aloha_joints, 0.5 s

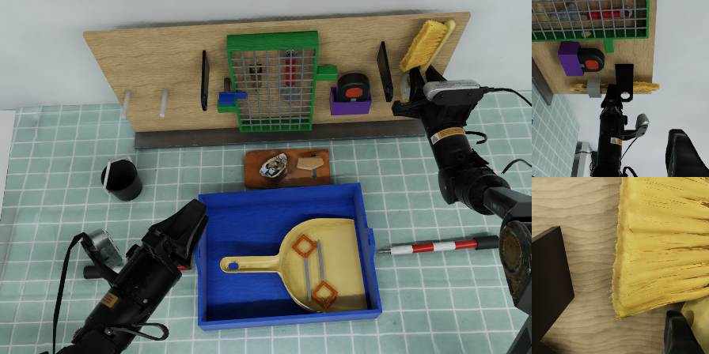R joints 0 114 -57 -9 -53 12, 541 -265 199, 99 14 -3, 13 -99 -11, 22. L joints -66 49 -27 -73 -35 -21, 232 103 311, 85 -52 -9, 6 -9 99, 25. Camera 12 -9 858, 45 3 -89, 0 -100 -4
[-1.159, 0.849, -0.473, -1.269, -0.611, -0.371, 0.25, 0.008, 1.990, -0.998, -0.158, -0.925, 0.213, 0.22]

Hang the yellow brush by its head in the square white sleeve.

[-1.159, 0.849, -0.473, -1.269, -0.611, -0.371, 0.26, 0.005, 2.045, -0.985, -0.148, -0.998, 0.198, 0.00]
